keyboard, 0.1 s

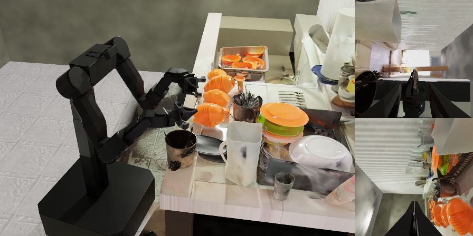R 80 888 1356, 93 -1 38, 1 100 0, 1. L 93 881 1527, 44 0 -90, 0 -100 0, 40. Camera 1189, 0 56 83, 100 0 0

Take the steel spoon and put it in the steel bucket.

R> s1 x1 L> d2 s6
